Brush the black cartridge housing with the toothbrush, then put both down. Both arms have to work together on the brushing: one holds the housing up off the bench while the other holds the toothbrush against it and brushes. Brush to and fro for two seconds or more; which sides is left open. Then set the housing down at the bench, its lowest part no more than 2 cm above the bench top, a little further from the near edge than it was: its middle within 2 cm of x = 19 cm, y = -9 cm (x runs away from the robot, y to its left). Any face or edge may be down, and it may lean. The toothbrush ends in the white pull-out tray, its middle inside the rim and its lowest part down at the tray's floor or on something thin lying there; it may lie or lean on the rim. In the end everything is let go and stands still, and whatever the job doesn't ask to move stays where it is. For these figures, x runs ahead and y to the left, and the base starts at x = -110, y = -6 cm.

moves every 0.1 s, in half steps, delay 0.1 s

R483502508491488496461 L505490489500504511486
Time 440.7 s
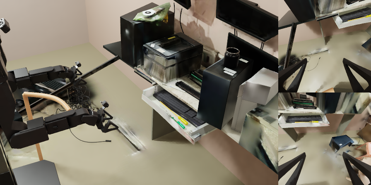C535 R466766562583549526536489407100e359747509 L405775687571557542542515410099e296747643

R461500522481474489461 L508484477498508523486
R451502522475468487475 L522462475501512522492
R445504524476466489500 L530450476502514521500
R451496526477466487500 L526452477501512522500
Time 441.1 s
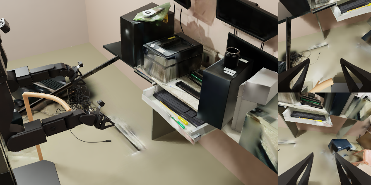C535 R460767565581548533549475416058e358746503 L405774682561570537536517408084e299746645

R454490525478466486500 L521458477503512523500
R449494525477466487500 L524460476503512523500
R446498526476468489500 L523462478501512522500
R446498528477466487500 L523462478501512522500
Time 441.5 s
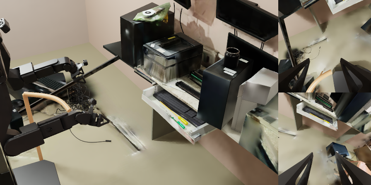C535 R452767568577548542562457435060e358743495 L407768677549581531525522406084e307745649

R447496531477466487500 L522464475501512522500
R446498526477466487500 L525464470498514523500
R446496528479466488500 L523466469498512523500
R445498525478466490500 L524468471498512523500
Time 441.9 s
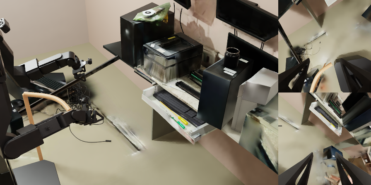C535 R445768572572550549569444455060e360741489 L409762674537589528515524404084e315742653

R445498525479466488500 L523476464496512524500
R446496528477466487500 L524476467497512525500
R444496527478466490500 L495478506517514541500e592262719
R445494530479466488500 L487482509514512546500e604272648
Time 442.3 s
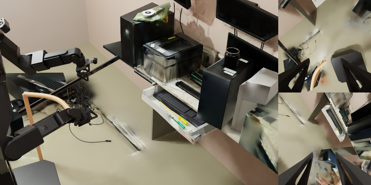C535 R433770576563555555572433485060e365737483 L417754663528594517503517402084e329725672

R452490529480466486500 L490486498510512546500e610300582
R453488531480466486500 L499480497512512541500e604332536
R454488530480466486500 L513468506515512531500
R451490531480466486500 L513474495505510528500
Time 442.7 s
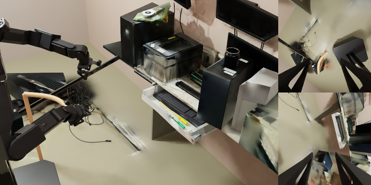C535 R425771580555560558568427510060e369734481 L416751659505598517490517402084e345693689

R450490528480466486500 L515480481503512528500
R466490522490478493500 L514486489507508514500
R472488518490482493500 L516482494506506511500
R469494515486480492500 L507488490501506518500e543444473
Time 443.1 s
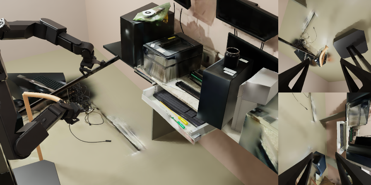C535 R418771584548564560559426532060e375732482 L418746656490598518482516403084e357676686

R467490520489478491500 L514482493506508516500
R478490514494486495500 L519480497506506505500
R482490511495488496500 L510492498501502507500
R482492511495488496500 L500498496500502511500e526462477
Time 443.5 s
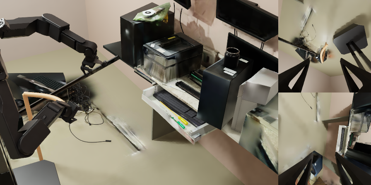C535 R413771586544568559552427545060e379731483 L419743654481597517477512403084e364668681

R479492512494486495500 L510488498505504509500e531454470
R480492511494486495500 L516480498506508507500
R482490511494488495500 L511488494503504508500
R482492511494488495500 L504496495502502510500
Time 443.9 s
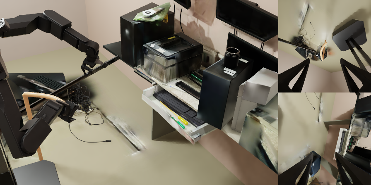C535 R410772587541570558547429553060e381730484 L420741653475595517474510404084e368662677

R486492511497490497500 L504496495502502505500e523466473
R489490510501494498500 L506494501e518468480
R490492507 L507490510507504499500
R490492507 L503500503
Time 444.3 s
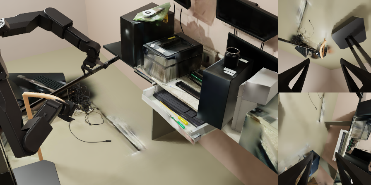C535 R409772588541571557544430556060e382730485 L420741652471594517473509404084e371658674

R490494507
R490494507
R494494504
R497496503
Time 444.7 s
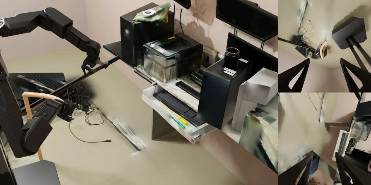C535 R408771588540571558543429556060e382730485 L420741652472594517473509404084e371658674

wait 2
B505502499
B510503498
B514505496
B518506496
B520507495
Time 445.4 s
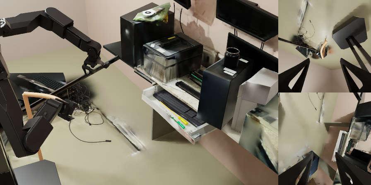C535 R409771589540571558543429556060e384730486 L422741653472594518472510404084e372658675

B520507495
B520507494
B520507494
B520507494
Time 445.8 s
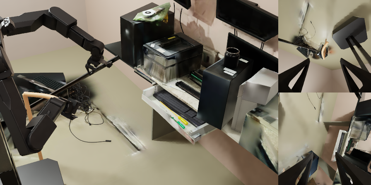C535 R413771592541571558543429556060e387730489 L426741655472594518471510405084e377658678

B520507494
B520507495
B520507495
B520507495
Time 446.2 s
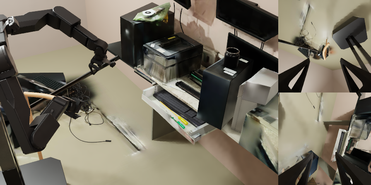C535 R417771593541571557544429555060e389730491 L430741657472594518470510405084e381658680

B520507494
B520507494
B519507494
B519507494
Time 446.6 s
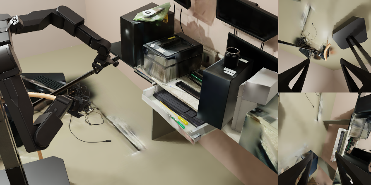C535 R422771596542571557544429555060e392730493 L436741659473594519469510405084e387658682

B519507495
B520507495
B520507495
B520507494
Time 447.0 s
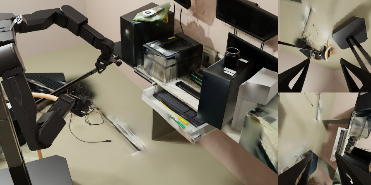C535 R425771598543571556545429554060e395730496 L440741661473594519468510406084e392658685

B520507494
B520507494
B520507495
B520507495
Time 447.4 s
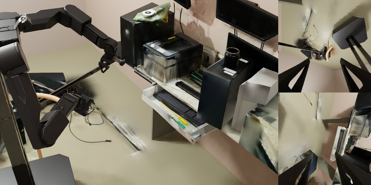C535 R430771599543571556546429554060e398730498 L445741662473594519467510406084e397658687

B520507495
B520507495
B519507495
B519508494
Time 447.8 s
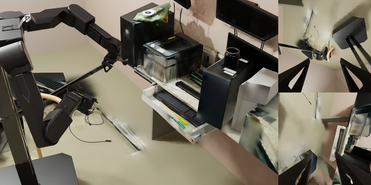C535 R433771601544571556546429554060e401730500 L450741664473594519466510406084e402658689

B519508494
B520507494
B520507494
B520507495
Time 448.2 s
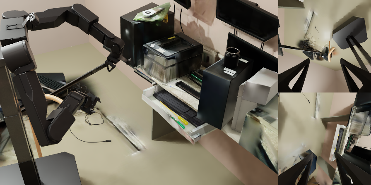C535 R438771603545571555547429553060e404730502 L455741666473594520465510407084e407658691

B520507495
B520507495
B520507495
B520507494
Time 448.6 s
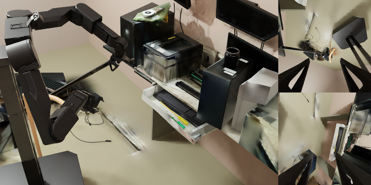C535 R442771605545571555547429552060e407730504 L460741667474594520464510407084e412658693

B520507494
B519507494
B519507494
B519508495
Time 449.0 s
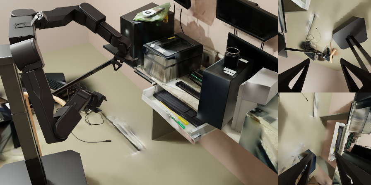C535 R446771606546571554548429552060e410730506 L464741668474594520463510408084e417658695

B520508495
B520508495
B520507495
B520507494
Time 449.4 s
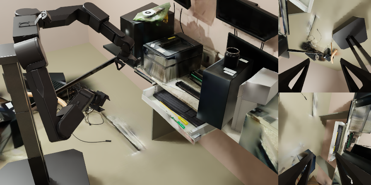C535 R450771608546571554549429551060e413730509 L469741670474594521462510408084e423658697

B520507494
B520507494
B520507494
B520507495
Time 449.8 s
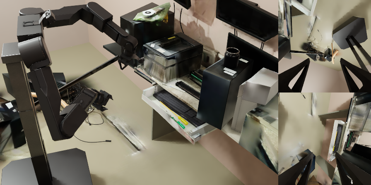C535 R455771610547571553549429551060e417730511 L474741672474594521461510409084e428658699

B519507495
B519507495
B519507494
B519507494
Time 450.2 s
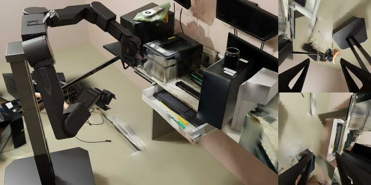C535 R459771612547571553550429550060e420730513 L479741673475594521460510409084e433658701

B520508494
B520508494
B520508495
B520507495
